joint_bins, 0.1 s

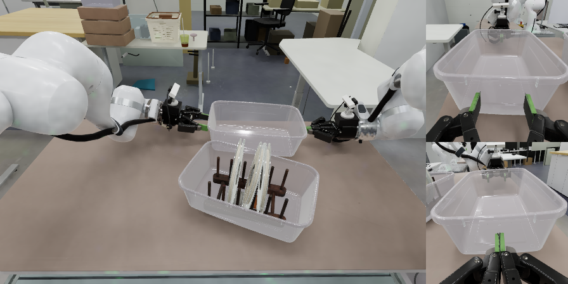R joints 5 36 -28 -109 86 77 -142, 594 -338 66, 12 98 -14, 99 -12 0, 0. L joints -22 46 13 -88 -95 94 135, 634 4 67, -12 -98 -14, -99 12 1, 64. Camera -83 6 544, 78 -3 -62, -2 -100 2

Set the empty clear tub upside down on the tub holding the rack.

129 127 129 127 129 130 128 1 127 128 127 129 127 130 127 188
